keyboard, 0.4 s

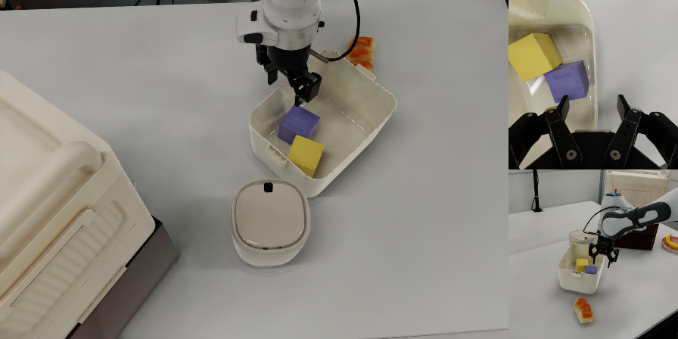R 79 754 503, 5 100 -3, -69 5 72, 71. Camera 864, 2 91 40, 100 -2 0

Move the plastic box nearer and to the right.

> x57
